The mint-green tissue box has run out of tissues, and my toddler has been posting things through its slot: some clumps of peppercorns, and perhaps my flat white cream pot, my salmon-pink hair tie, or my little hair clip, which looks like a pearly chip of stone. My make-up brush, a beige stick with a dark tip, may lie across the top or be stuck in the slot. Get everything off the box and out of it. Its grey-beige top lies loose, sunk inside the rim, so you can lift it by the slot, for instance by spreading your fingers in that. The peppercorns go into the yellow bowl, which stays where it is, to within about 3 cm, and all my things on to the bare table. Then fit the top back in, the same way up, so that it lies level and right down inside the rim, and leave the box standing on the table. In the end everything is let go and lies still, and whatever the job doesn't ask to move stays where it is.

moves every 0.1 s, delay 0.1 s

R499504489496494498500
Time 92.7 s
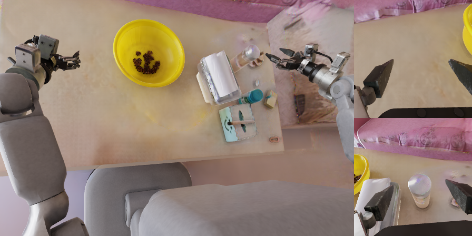C567 R654646360464562570590504543088e683590216 L464679351519560578597498478088e482636208

R498508479493488495500
R501509476492487493500
R500511475491486493500e517455514
R500512471491486492500e515453513
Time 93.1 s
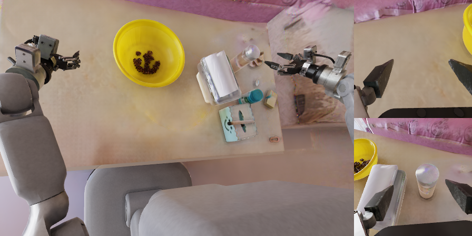C567 R651648351456571555580504559088e687579219 L464679351519560578597498478088e482636208

R502515467491486490500
R499514467492485491500
R498510469492485492500
R498507470493485491495
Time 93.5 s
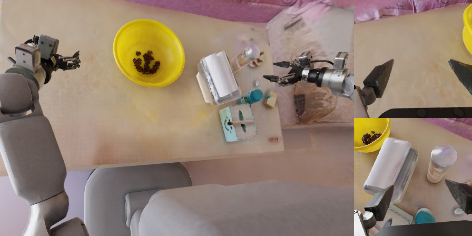C567 R651653340455580539568503573088e691566222 L464679351519560578597498478088e482636208

R498504471494485490495
R497501472494486491491
R497500473495485491494
R497500473496485490489
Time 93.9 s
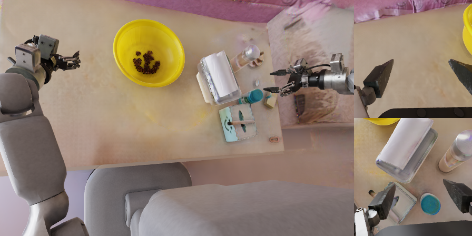C567 R651654326461590520549502587079e692558225 L464679351519560578597498478088e482636208

R496499473497486490491
R494503473497486491487
R493507473497486491491e500496500
R495515471498485490487
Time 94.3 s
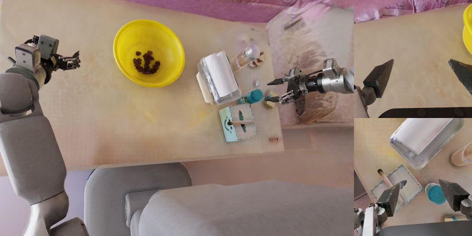C567 R650655316471595510533500594067e692558224 L464679351519560578597498478088e482636208

R495520471498485490491
R494525471498486491488
R496527471499487492492
R497522475498490494495
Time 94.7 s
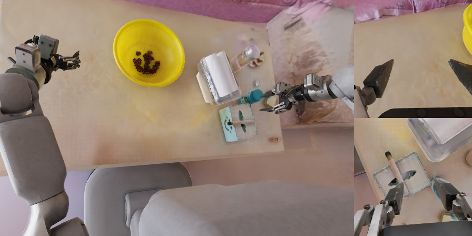C567 R649663307484599504513498599053e693555225 L464679351519560578597498478088e482636208

R496519478499491494495e500491507
R498517482500490493500
R497515482499491494500
R499510488499494496500
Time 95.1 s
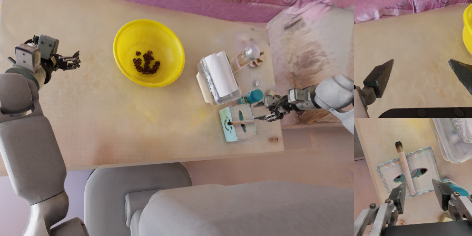C567 R648671299493600502499498600047e693552227 L464679351519560578597498478088e482636208

R499508489500495497500
R500508491500496497500
R498508490499497498500
R500507492499497497500
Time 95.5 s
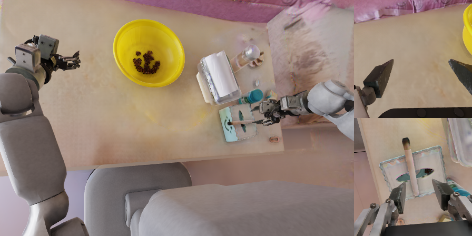C567 R648674296497600502492498600047e692550230 L464679351519560578597498478088e482636208

R500506492500497497500
R500506492500496498500
R499507492500497499500
R500505494e498492509
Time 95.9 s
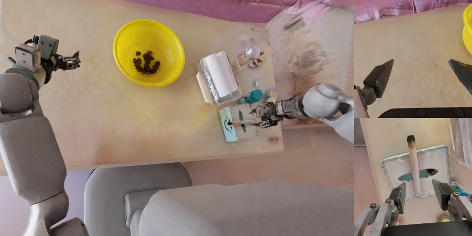C567 R647676294500600502488498599047e692548233 L464679351519560578597498478088e482636208

R500502496e498492509
R502499500
hold
hold
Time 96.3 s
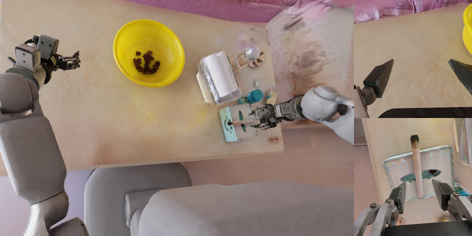C567 R647677293500600502487498599047e692545235 L464679351519560578597498478088e482636208

hold
R498511500500500499493e491480533
R496522501499500499493e486475551
R502527497498498497495
R501528496
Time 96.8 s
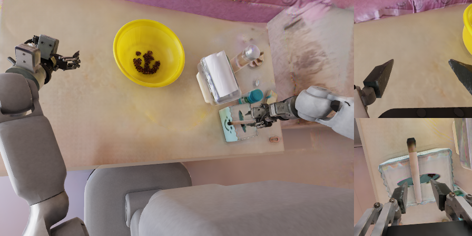C567 R646682294501600503488497599041e689540246 L464679351519560578597498478088e482636208

R501520496
R501513497
R501510499
R500509499
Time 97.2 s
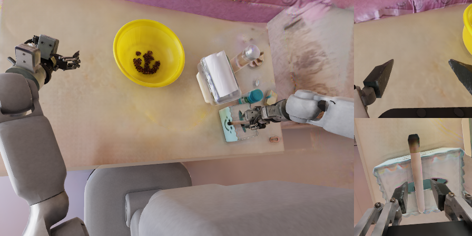C567 R646689293502600502487498599041e686540254 L464679351519560578597498478088e482636208

R501505500500500500460
R500501500500500500460
R500500501500500500472
R500500501500500500486
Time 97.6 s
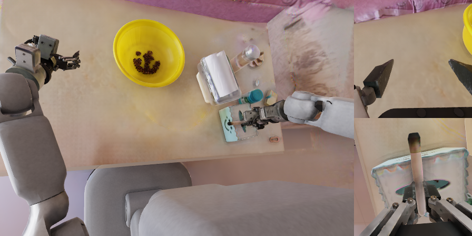C567 R646691293502600502487499599014e686540255 L464679351519560578597498478088e482636208

R500500501500500500486
R500500500500500500486
R500489500
R500477500
R499472502
R498472502e509495473
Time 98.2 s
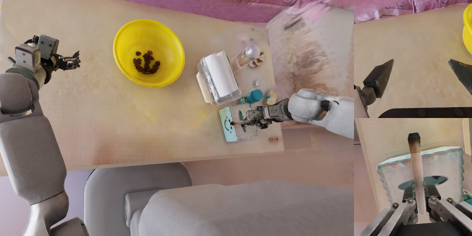C567 R647685293502600501487500599014e687540251 L464679351519560578597498478088e482636208

R498483502e504496485
R498494503
hold
hold
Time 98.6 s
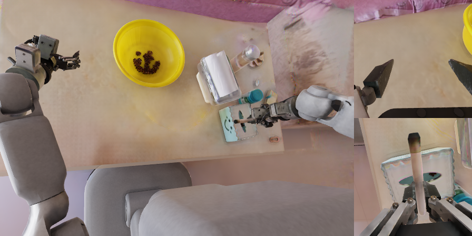C567 R646680293502600502487499599014e689538245 L464679351519560578597498478088e482636208

hold
R510501500500492500490
R520501501500485500490
R526501502501484499490
R526501503501483499490
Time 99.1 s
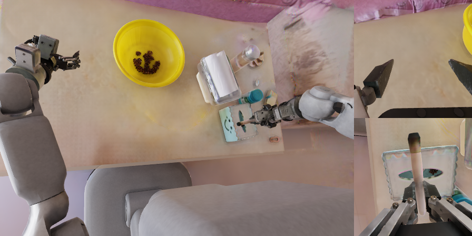C567 R651680293502600502472498596014e689538243 L464679351519560578597498478088e482636208

R525501502500483500490
R528501503501483499490
R529501503501483498490
R528501501501483498490
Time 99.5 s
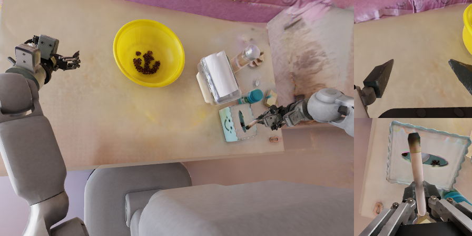C567 R661681294501600504445497583014e688532243 L464679351519560578597498478088e482636208

R528500502501483498490
R529500500500483498490
R528501501500483499490
R527502501500483499490
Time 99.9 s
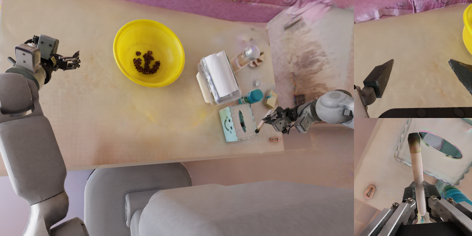C567 R670681295501600506427497568014e687527245 L464679351519560578597498478088e482636208

R525503501501483498490
R523505500500482498490
R521507498500482499490
R520507500500483499490
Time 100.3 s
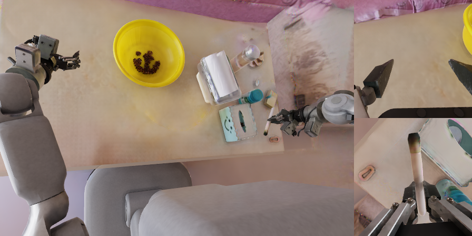C567 R678682296500600507411497545014e686526247 L464679351519560578597498478088e482636208

R520514498500484499490
R520519500501483499490
R515526498500483499490
R511529498500484499490
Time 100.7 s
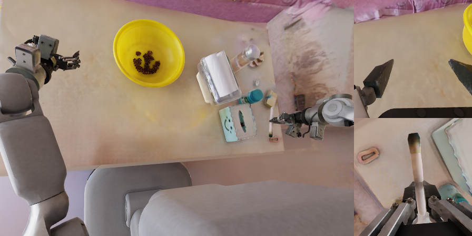C567 R685688296500600508402498519014e687530248 L464679351519560578597498478088e482636208

R506531499500484500490
R506532498500483500490
R504534498500491500490
R504537495
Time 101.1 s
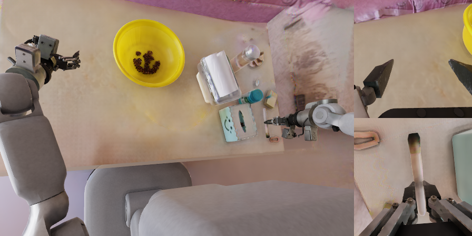C567 R687700297498600510400498496014e688541250 L464679351519560578597498478088e482636208

R502528496
R502518495
R502512498
R501510499
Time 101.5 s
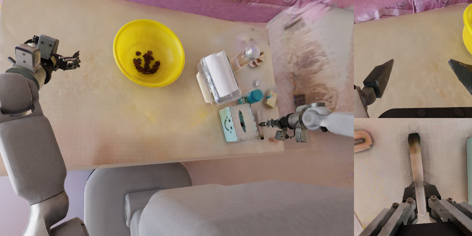C567 R688711296498600509400499495014e684547260 L464679351519560578597498478088e482636208

R501506500500499500520
R500502500500499500520
R501500501500500500516
R501500501500500500505
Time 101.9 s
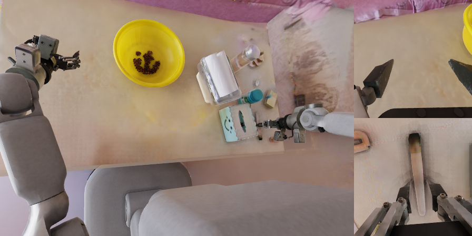C567 R688712296498600509400499495030e684548262 L464679351519560578597498478088e482636208

hold
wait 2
R500483500
R500467500
R495453503500499500494
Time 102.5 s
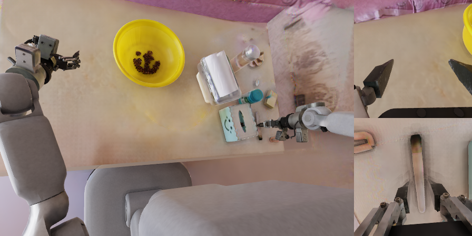C567 R689706295499600507400499494033e685543257 L464679351519560578597498478088e482636208

R489445504499496500494
R474447508500495502487
R466451507500494501489
R465469503499495500486
